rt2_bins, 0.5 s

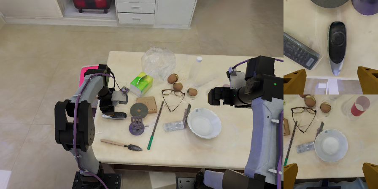R 273 -278 299, 45 -1 -89, -2 -100 0, 93. L 341 201 99, 4 -16 -99, -99 -10 -2, 69. Camera -88 39 827, 57 1 -82, 4 -100 1

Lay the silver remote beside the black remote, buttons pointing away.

0 128 128 128 128 128 128 0 128 128 126 128 128 126 64
